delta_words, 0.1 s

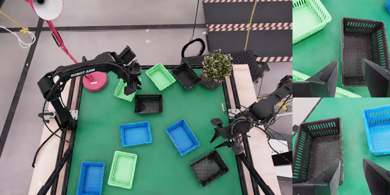R 290 888 142, -60 67 -44, -44 18 88, 27. L -64 862 437, 57 80 -17, 0 -21 -98, 28. Camera 1005, -3 92 40, 100 3 0

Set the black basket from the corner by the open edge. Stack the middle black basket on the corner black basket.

R right 1 down 1 near 3 tipright 1 close 1 L right 2 down 3 away 4 tipnear 1 cw 1 tipleft 1 close 1
